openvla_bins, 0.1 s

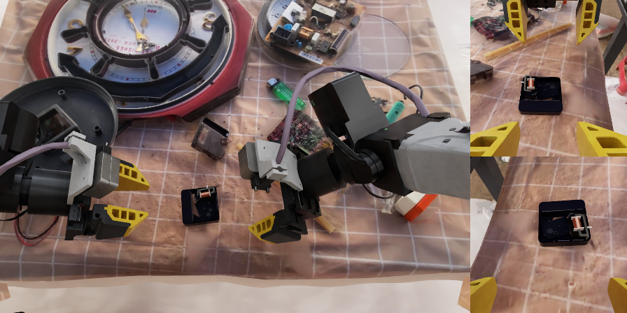R 27 63 529, -78 37 50, -10 -86 49, 81. L -132 60 498, 90 13 41, 11 85 -51, 39. Camera 550, -2 -44 -90

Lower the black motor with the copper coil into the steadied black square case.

130 128 127 128 128 127 220 127 129 127 128 128 128 106
